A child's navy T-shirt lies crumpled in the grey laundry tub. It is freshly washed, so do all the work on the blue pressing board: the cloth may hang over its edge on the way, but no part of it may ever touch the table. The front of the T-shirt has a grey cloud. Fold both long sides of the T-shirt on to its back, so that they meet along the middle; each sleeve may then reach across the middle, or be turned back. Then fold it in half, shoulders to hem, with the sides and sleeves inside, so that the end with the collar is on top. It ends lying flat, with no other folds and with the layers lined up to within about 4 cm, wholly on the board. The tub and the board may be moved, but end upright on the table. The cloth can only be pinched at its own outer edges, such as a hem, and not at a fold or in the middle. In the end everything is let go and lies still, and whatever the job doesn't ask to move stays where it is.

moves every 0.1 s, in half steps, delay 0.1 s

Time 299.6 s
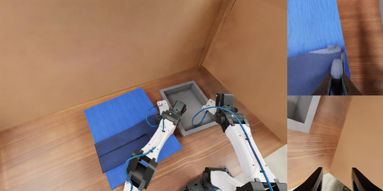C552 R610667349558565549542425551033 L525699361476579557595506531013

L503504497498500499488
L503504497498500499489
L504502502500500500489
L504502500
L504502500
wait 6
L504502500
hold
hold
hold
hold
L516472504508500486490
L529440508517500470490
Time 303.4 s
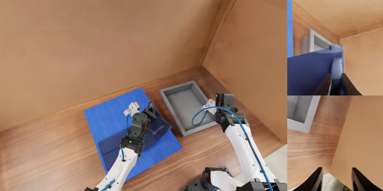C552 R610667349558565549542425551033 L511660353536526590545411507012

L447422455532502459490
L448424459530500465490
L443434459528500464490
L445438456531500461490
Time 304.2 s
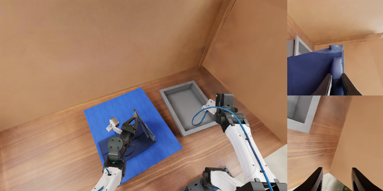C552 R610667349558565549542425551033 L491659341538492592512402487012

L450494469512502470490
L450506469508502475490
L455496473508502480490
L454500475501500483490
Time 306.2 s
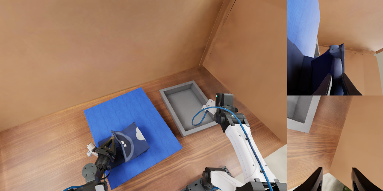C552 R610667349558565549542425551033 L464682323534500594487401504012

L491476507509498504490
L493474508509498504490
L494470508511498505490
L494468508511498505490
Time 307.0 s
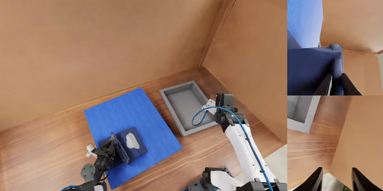C552 R610667349558565549542425551033 L464684323534501594487401506012

L495470511511498505490
L496472509509498504490
L498482506507498503490
L498490504
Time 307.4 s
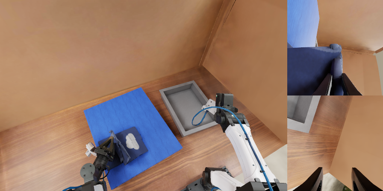C552 R610667349558565549542425551033 L463681324534498594488401503012

L499496502
L497500501
hold
hold
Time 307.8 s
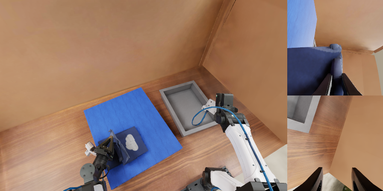C552 R610667349558565549542425551033 L463680324533497594489401501012

hold
hold
hold
L482508491
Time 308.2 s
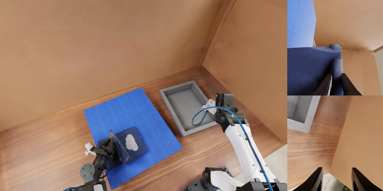C552 R610667349558565549542425551033 L463679324533497594489401500012

L468510483
L470514483
L480524481492504499490
L485528479490506498490
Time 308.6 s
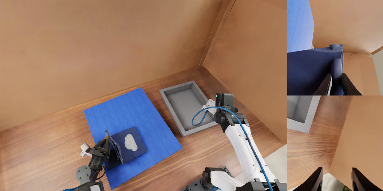C552 R610667349558565549542425551033 L457678323531495595490401498012

L483528478490506498490
L491528481490506498490
L496530483490508498490
L498530484490506498490
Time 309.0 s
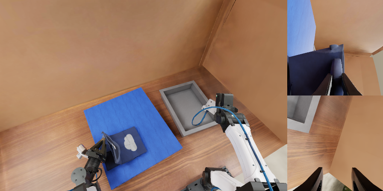C552 R610667349558565549542425551033 L454679321531496595491400498012

L496532483489506495490
L493532484489506495490
L493534484489504495490
L495530485491504496490
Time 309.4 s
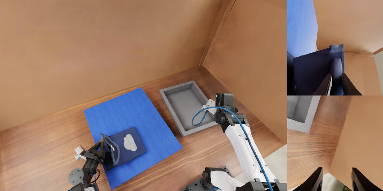C552 R610667349558565549542425551033 L451681320532497595491400500012

L501526487491504496490
L505522489493504497490
L506520490493504497490
L506520490493504497490
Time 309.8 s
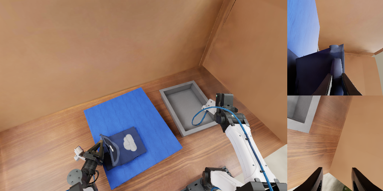C552 R610667349558565549542425551033 L451682319532498595492400501012

L504520491493504497490
L504520491493504495490
L506518492493502495490
L505514493495502496490
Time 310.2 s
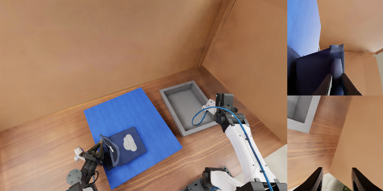C552 R610667349558565549542425551033 L451683319533499594491400502012

L505510493
L504508495
L502506496
hold
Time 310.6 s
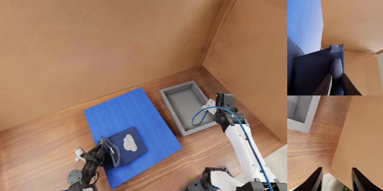C552 R610667349558565549542425551033 L451684318534501594490401504012

hold
hold
hold
L500498500498500499514
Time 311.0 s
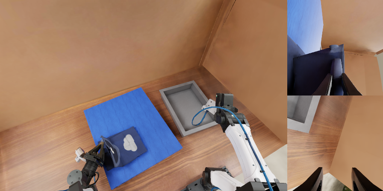C552 R610667349558565549542425551033 L451684318534500594490401504012

hold
L499498497500500500514
L496492494
L490492477502500501510
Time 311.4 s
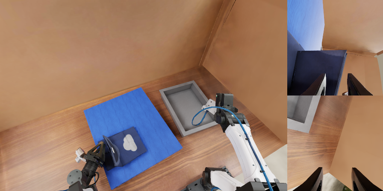C552 R610667349558565549542425551033 L451685318534501594489401505026

L485490462502500501509
L477478445
L470466436505504504500
L478470448503506503500
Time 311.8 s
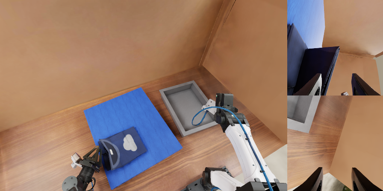C552 R610667349558565549542425551033 L446684311531502595488401506036

L481464451503508503500
L479462452503508503500
L472456452506506507500
L485464468505508509500
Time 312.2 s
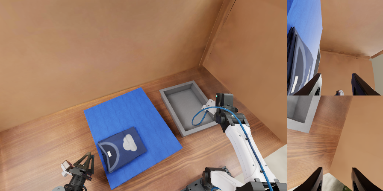C552 R610667349558565549542425551033 L440680302529501596486401506036

L471452464503496508500
L450432453504482510500
L454432466508484518500
L475450488509494521500
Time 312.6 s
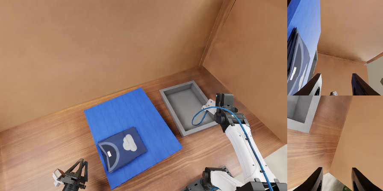C552 R610667349558565549542425551033 L434675295523503597482402507036

L490472503507502516500
L493478506505502513500
L491480505504500510500
L491480505504500510500
